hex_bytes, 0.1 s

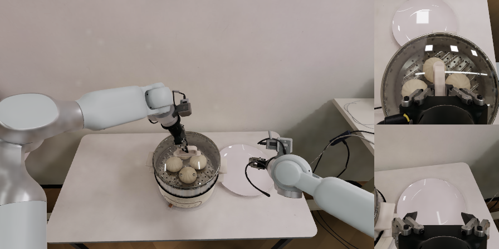R 295 721 473, 10 79 61, 99 0 -16, 89. L -2 727 541, 30 95 2, 2 1 -100, 20. Camera 1001, 0 73 68, 100 0 0

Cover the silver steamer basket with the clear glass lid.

8008008008008008000017F1803825800800800FFF
